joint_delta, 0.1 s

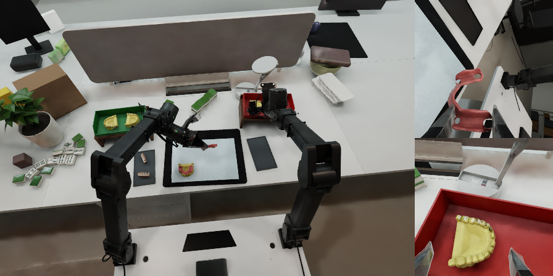R joints 1 107 80 -9 -3 -2, 540 -289 146, 80 5 -60, 6 -100 0, 75. L joints -25 118 102 -61 58 6, 334 -9 166, -26 -82 -51, -46 -36 81, 36. Camera -86 -1 887, 53 -3 -84, -9 -100 -2

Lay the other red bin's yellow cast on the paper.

R504501500500504505501 L500500500500500500495
